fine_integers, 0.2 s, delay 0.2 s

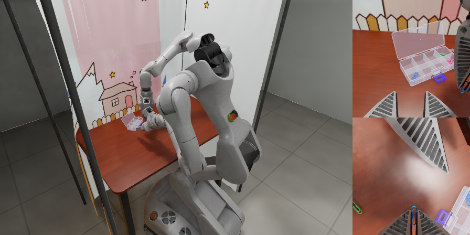R 450 -71 55, 3 2 -100, 71 71 4, 6. L 420 27 68, 78 -10 -62, -12 -99 0, 37. Base. Camera -452 791 923, 50 -66 -56, -80 -60 0
45040,-7071,5456,11914,28841,487,555,41973,2739,6769,27708,-1708,13517,3729,0,0,0

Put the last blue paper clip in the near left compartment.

49855,-624,5137,8409,29944,740,80,41964,2740,6784,27717,-1702,13510,3828,0,0,0
